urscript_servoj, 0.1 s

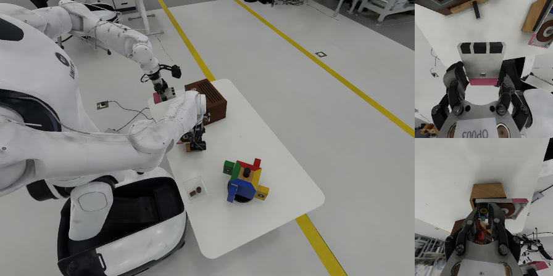R joints -28 -91 0 -45 152 18 -64, 463 26 96, 3 9 -100, -94 34 0, 21. L joints 31 -26 -9 -110 9 35 -62, 390 275 201, 20 -3 -98, -15 -99 0, 73. Camera 281 -559 865, 24 57 -78, 92 -39 0
servoj([-0.4912, -1.5952, -0.0026, -0.7866, 2.6565, 0.3092, -1.1189]) # right
rq_move(210) # right
servoj([0.5390, -0.4541, -0.1629, -1.9156, 0.1518, 0.6133, -1.0884]) # left
rq_move(100) # left

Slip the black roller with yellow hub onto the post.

rq_move(183) # right
rq_move(115) # left
